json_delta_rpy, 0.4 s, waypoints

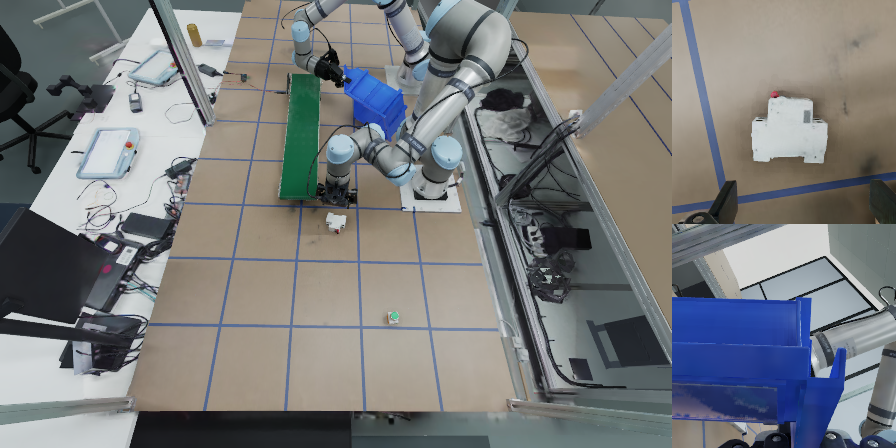R 359 -40 214, -77 63 7, 27 23 93, 14. L 405 543 115, 0 0 -100, 99 -15 0, 88. Camera 437 1127 1035, -3 -48 -88, -100 -1 4

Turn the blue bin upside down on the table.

{"right": {"position": {"x": -0.2, "y": 0.0, "z": -6.0}, "rotation": {"roll": -5.3, "pitch": 5.3, "yaw": -0.2}, "grip": 0.00}, "left": {"position": {"x": -0.1, "y": -0.1, "z": 0.0}, "rotation": {"roll": 0.0, "pitch": 0.1, "yaw": 0.0}}}
